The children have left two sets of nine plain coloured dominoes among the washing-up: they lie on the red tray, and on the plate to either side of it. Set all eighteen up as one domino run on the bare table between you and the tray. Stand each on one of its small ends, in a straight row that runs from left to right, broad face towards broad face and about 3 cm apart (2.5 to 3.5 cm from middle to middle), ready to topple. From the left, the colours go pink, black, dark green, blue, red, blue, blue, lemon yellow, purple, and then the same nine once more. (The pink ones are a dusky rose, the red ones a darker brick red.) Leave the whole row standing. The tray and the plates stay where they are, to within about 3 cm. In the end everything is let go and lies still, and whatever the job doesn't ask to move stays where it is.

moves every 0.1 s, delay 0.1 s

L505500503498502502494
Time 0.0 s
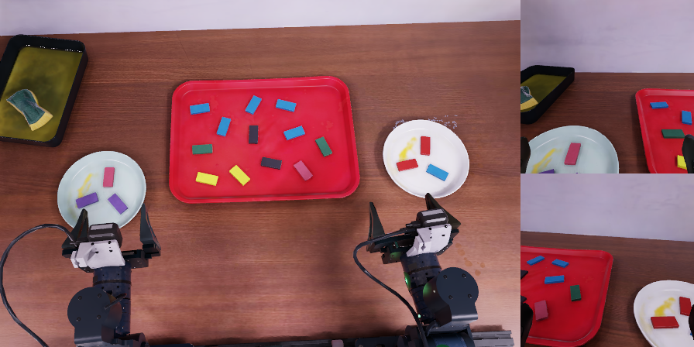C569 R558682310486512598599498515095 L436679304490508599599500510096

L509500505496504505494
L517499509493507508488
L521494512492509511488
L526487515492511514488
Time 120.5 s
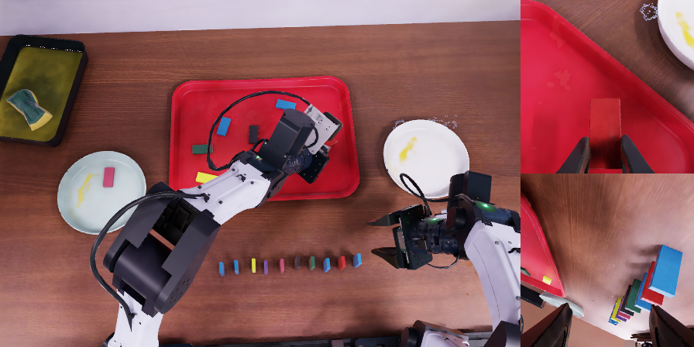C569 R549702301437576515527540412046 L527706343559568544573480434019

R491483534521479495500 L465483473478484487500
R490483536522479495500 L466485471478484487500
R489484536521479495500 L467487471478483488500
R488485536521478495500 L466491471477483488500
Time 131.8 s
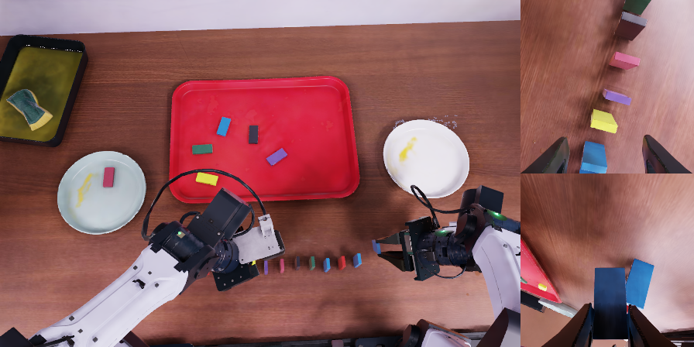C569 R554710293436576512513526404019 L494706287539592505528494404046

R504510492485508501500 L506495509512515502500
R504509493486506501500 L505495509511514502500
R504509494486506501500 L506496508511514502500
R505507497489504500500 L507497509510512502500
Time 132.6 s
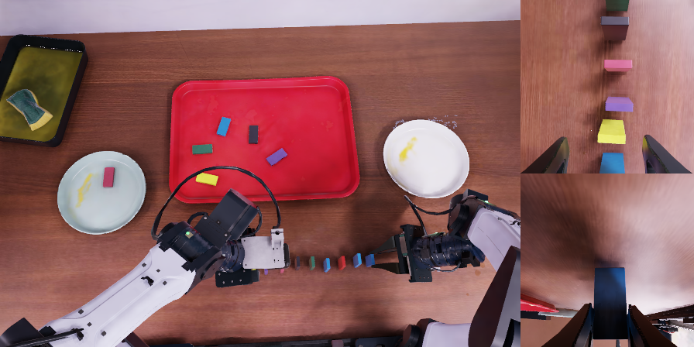C569 R552715290431572499506505400019 L496708288537592507508504400046

R507498503499501496500 L503496506505502500500
R507498503499501496500 L503496506504502500500
R507498503500501496500 L503496506504501500500
R506499502500501497500 L502496505503501500500
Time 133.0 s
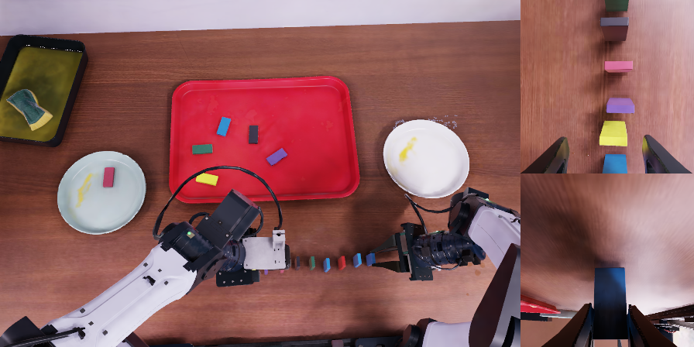C569 R553715290432573499506504400019 L496708288537592508507506400046

R504499501 L502496504
R502498501 L502497503
R502499501 L501498502
L501498501
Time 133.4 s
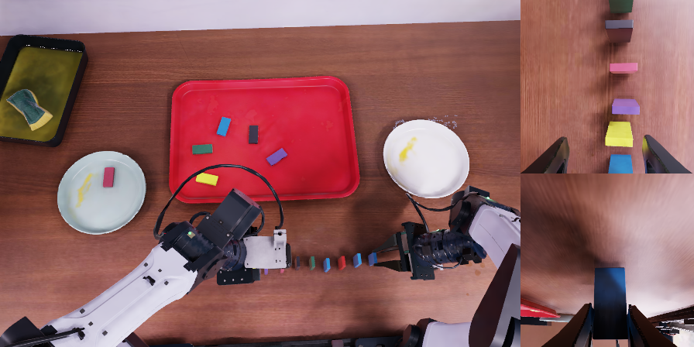C569 R554715290433574498506503400019 L496707289537592510507508401046

hold
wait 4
L498503496498500501500
L496506493497500503500
L495512492495500504500
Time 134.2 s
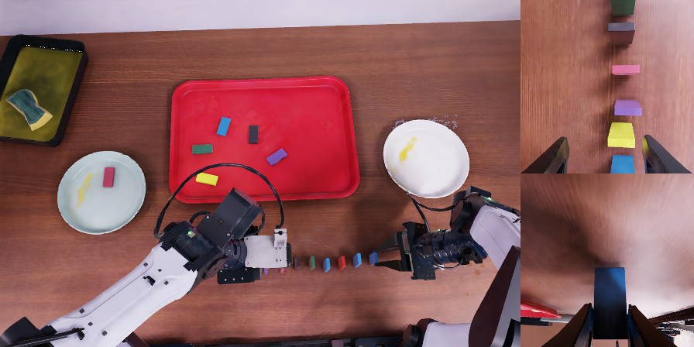C569 R554715290433574499506503400019 L496707289537592510506508401046

L495516493494500505500
L495518494493499506500
L495515495494499505500
L497509496496499503500
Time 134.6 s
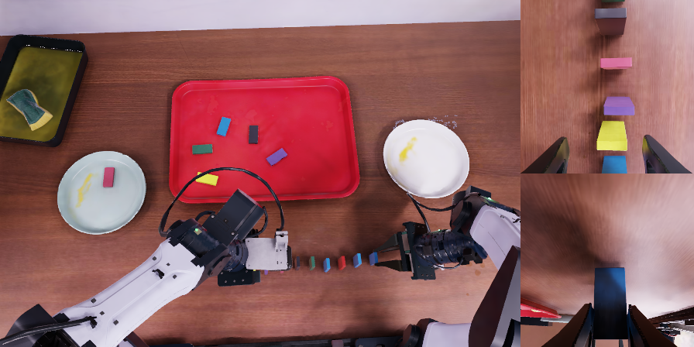C569 R554715290433574499506503400019 L495712288532594504506503400046

L498508498497499502500
L498509498497499502500
L498511498497499503500
L498511499497499502500
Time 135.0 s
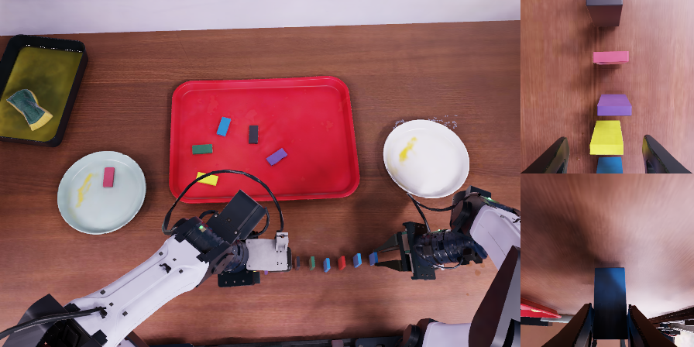C569 R554715290433574499506503400019 L495713287531595502506501400046

L498508499
L498506499
L498504499
L498504498
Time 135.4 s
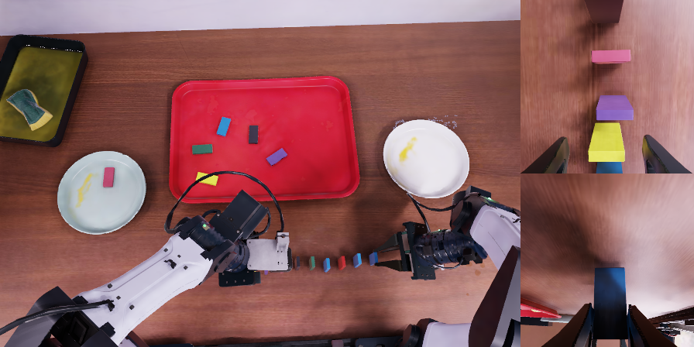C569 R554715290433574499506503400019 L495715288530595502506500400046

L498504498
L498504498
L498503498
L498503498
L498502498
L498502498
L498502498
L499502498
L499502498
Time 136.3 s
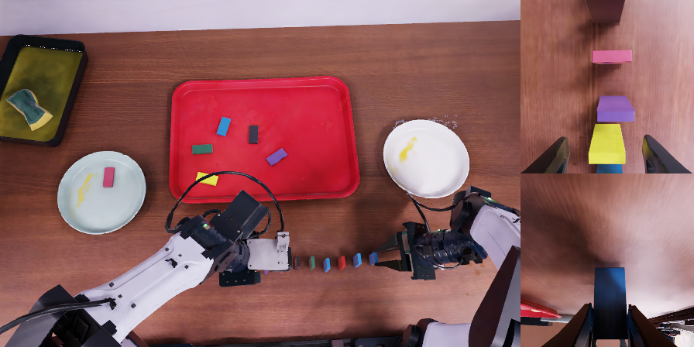C569 R554715290433574499506503400019 L495715287530595501506499400046

L499502498
L498502498
L499501498
L499502498
L499501498
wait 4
L500500500500500500494
L500500500500500500494
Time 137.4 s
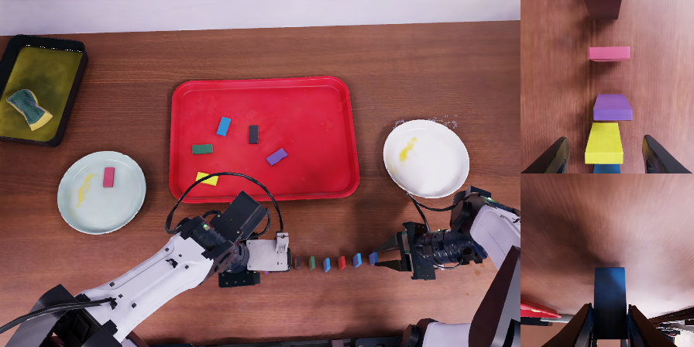C569 R554715290433574499506503400019 L495716287530596501506499400043

L500500500500500500488
L500500500500500500488
L500500500500500500492
hold
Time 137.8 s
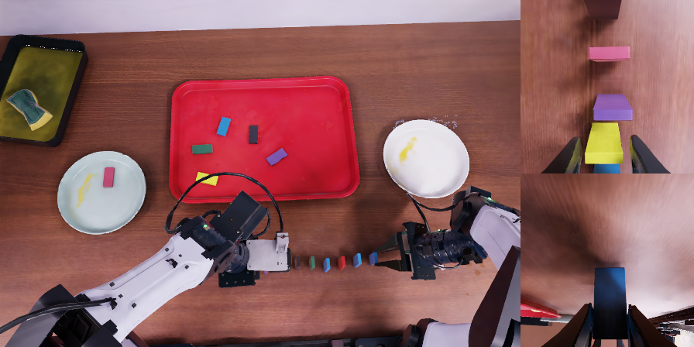C569 R554715290433574499506503400019 L495716287530596501506499400029

hold
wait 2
L500500500500500500494
L500500500500500500494
L500500500500500500488
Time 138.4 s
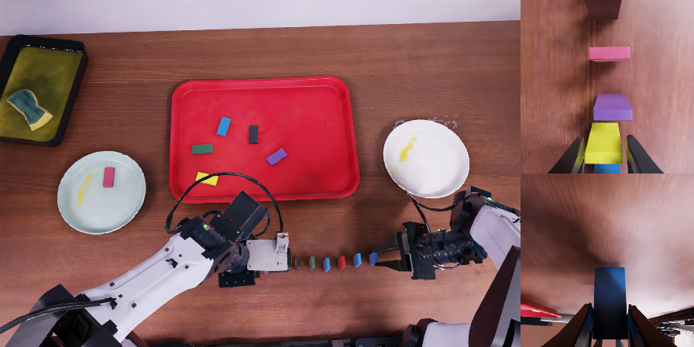C569 R554715290433574499506503400019 L495716287530596501506499400023

L500499500500500500488
L500499500500500500489
L500499500500500500494
L502492502503501498494
